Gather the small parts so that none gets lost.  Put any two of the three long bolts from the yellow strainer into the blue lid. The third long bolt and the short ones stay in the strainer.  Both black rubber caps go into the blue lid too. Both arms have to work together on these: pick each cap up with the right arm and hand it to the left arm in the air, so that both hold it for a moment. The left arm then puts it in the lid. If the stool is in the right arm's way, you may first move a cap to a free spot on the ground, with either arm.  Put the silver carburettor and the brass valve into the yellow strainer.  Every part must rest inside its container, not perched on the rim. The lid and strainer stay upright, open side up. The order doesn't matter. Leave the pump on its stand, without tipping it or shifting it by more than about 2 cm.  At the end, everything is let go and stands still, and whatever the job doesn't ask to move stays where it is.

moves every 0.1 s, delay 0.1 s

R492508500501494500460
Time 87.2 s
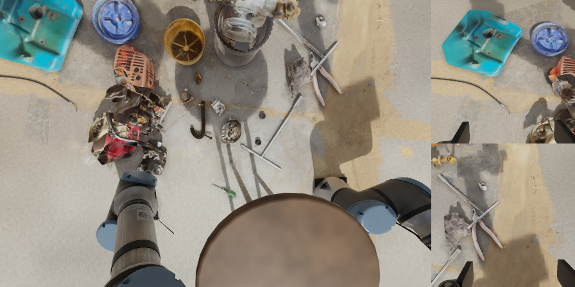C596 R642585262496589546600501507088 L362583249498588548600500505088

R484517500502489501460
R467534500504477502460
R453548499505467503490
R439562499506458504465
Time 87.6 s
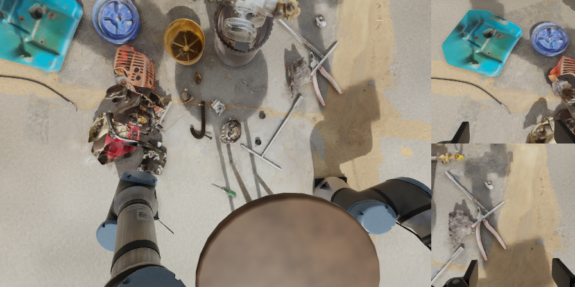C596 R638589262492588547599501515072 L362583249498588548600500505088

R430571498507451504480
R425577497508447505494
R422580496508445506500
R421582495508444506500
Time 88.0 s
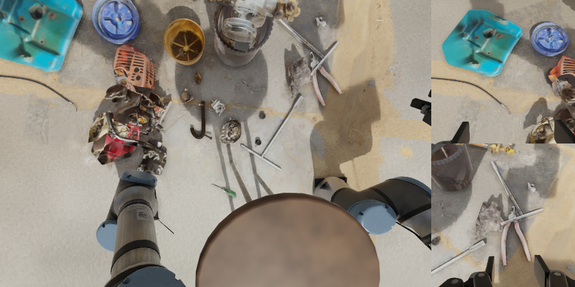C596 R622605262471585544586503551045 L362583249498588548600500505088

R422583495507444507500
R422583494506444508500
R422583494505444508500
R422583493504444509500
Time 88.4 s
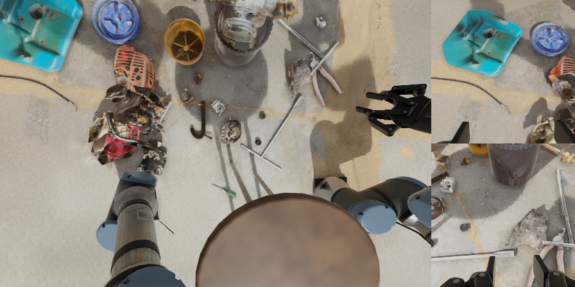C596 R603625261449581529553503585044 L362583249498588548600500505088

R422583493504444510500
R422583493503445510500
R423583493502446510500
R427581492502453509500
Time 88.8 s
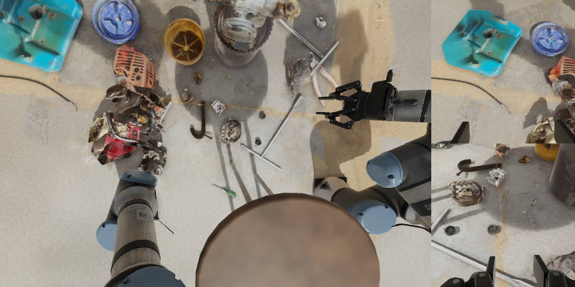C596 R584645260435576504508502600044 L362583249498588548600500505088

R430579490501461508500
R442569489501473506500
R452559489501483504500
R467540492500491502500
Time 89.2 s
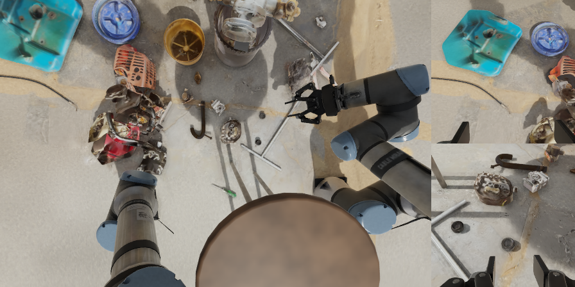C596 R568663258433572482474501597044 L362583249498588548600500505088

R480525494500496501500
R489514496
R495507498
R497504499
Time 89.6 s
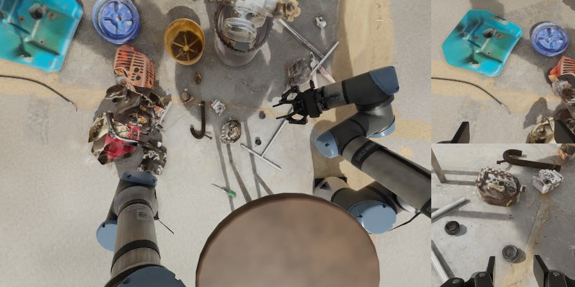C596 R562671256433571478469500595044 L362583249498588548600500505088

R499502499
hold
hold
hold
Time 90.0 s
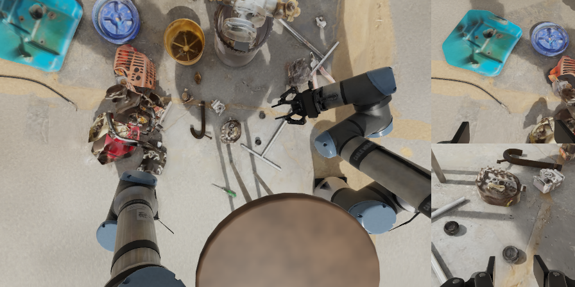C596 R561672256433571478469500595044 L362583249498588548600500505088

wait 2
R494509498
R487518496
R480527494
R475534492
R475533492
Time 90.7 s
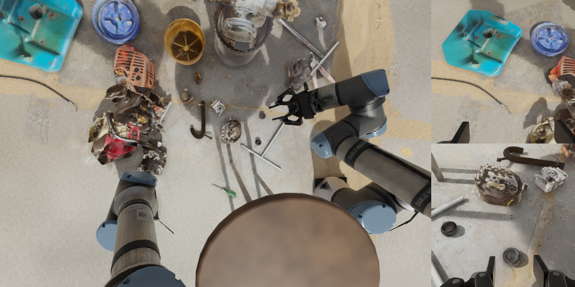C596 R559675255433571478469500595044 L362583249498588548600500505088

R476531492
R483522494
R489514496
R494508498500500500460
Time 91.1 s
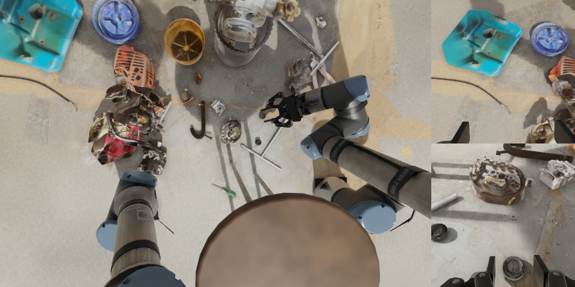C596 R553682254433571478469500595044 L362583249498588548600500505088

R497504499500500500460
R499502500500500500460
hold
R500500500501500500465
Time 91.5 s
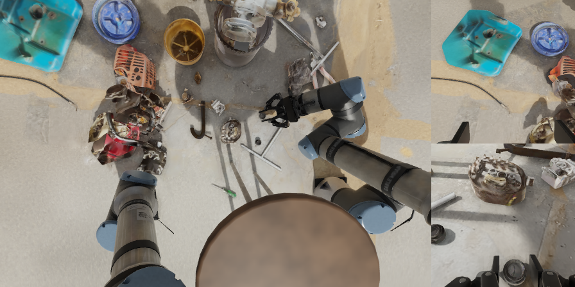C596 R552684253433571478469500595029 L362583249498588548600500505088

R500499500501500500478
R500499500500500500478
R500499500500500500478
hold
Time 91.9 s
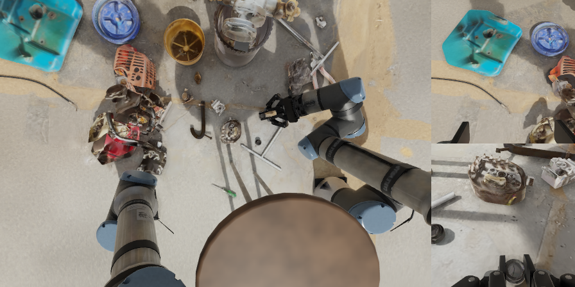C596 R552684253433571478469500595023 L362583249498588548600500505088

hold
R504489502 L507496507501500500460
R508478503 L514492515502501499460
R507457507498501499490 L528484530503501498460
R504440511497503498490 L540476543505502498490
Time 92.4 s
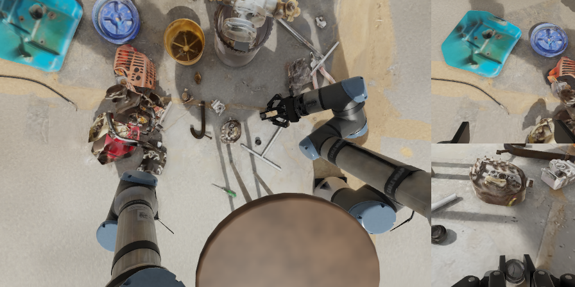C596 R553682253433571478469500595023 L363583251498587548600500504084

R485428516492506495490 L554470554506502497463
R468421519489510493490 L564467562507502497479
R451420522485513491490 L575468562508503496494
R438420523483515490490 L582470561508503496500
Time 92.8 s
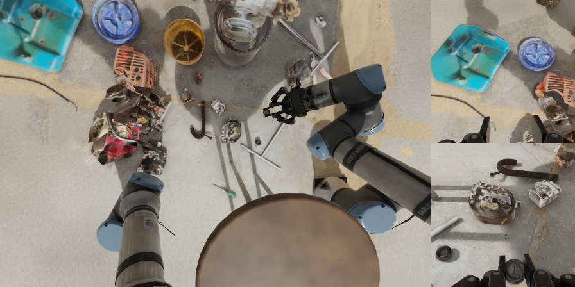C596 R550666257434572477473507596023 L374576262501585552600497503047

R430420523481516490490 L591476552509503495500
R426421524480516490490 L597482545509503495500
R424421524480516490490 L603490532509503494500
R423421524479516491490 L606498522509503494500
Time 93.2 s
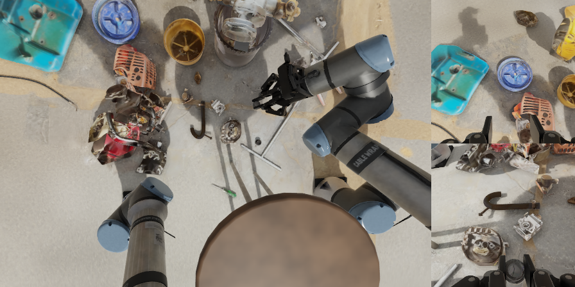C596 R534647263437573474487523596023 L395570276505581558600494500044

R423422524479516491490 L608506509509504494500
R423423524478517492490 L608513499509504495500
R423423524478517493490 L606520488509503495500
R422423524478517494490 L605525480509503495500
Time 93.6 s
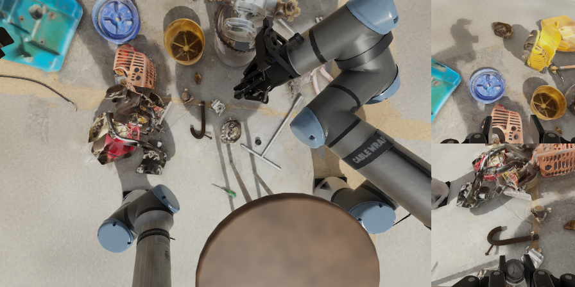C596 R516628269439573470502540592023 L421571280511576564599489497044

R427428522479516495490 L602529474509503495500
R432433520480515495490 L601531469508503495500
R445447516484512496490 L599533466508503495500
R457459513488509497490 L599534465508503495500
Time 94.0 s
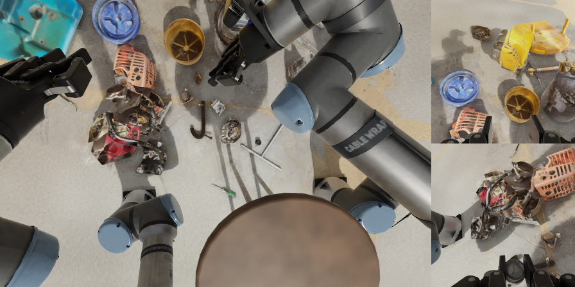C596 R498610274438570465516555582023 L446578275515571569599486493044

R472474508492506498490 L598534464508503495500
R483485505495503499490 L598534464508503495500
R491493503497502499490 L592537473507502495500
R495498502 L587540483506502496500
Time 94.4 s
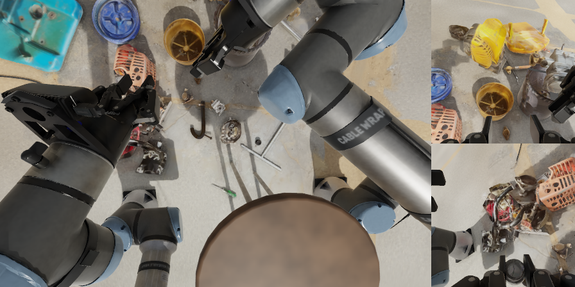C596 R490602276437568464522561576023 L469586267519566573598482490044

R497500501 L566539499504501497500
R498501501 L548536511503501498500
L529526513
L516517511
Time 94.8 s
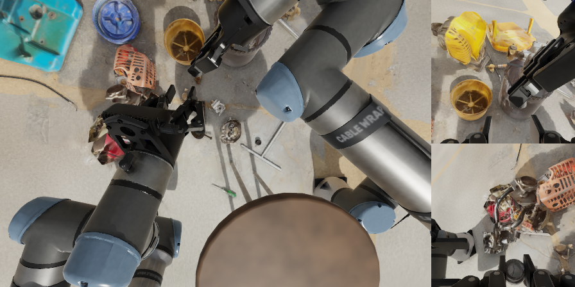C596 R490602277437568463523562575023 L486595265522562575597480488044

L508510506
L504505503
L502503501
hold
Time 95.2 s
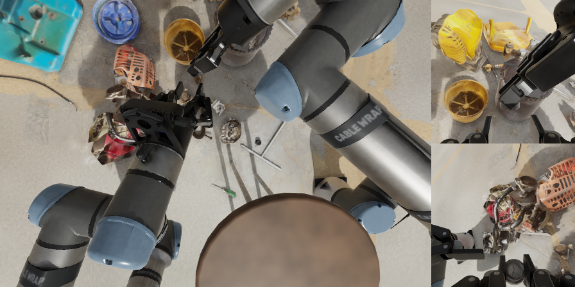C596 R489602277437568463523562575023 L489598267523562575597480487044

hold
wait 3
L501503506
L503507511
L505513519
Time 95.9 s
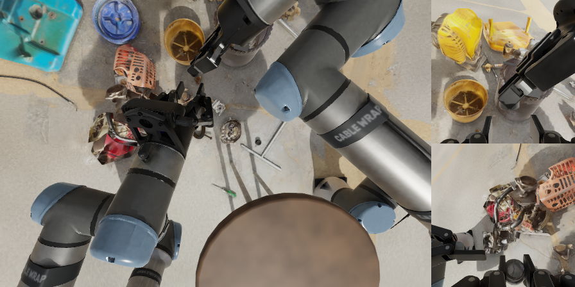C596 R489602277437568463523562575023 L490599268523562575597480487044

L507517524
L507516524
L506515521
L504510515
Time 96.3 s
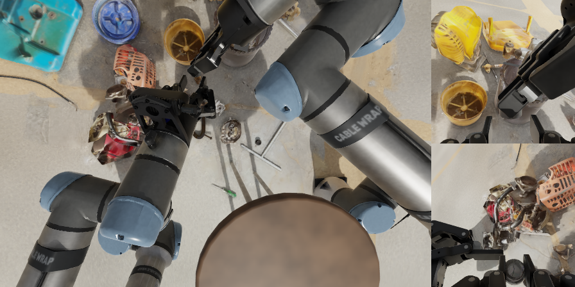C596 R489602277437568463523562575022 L491603272523562575597480487044

L503506510
L502503506500500500460
L501501503500500500460
L501500502500500500460
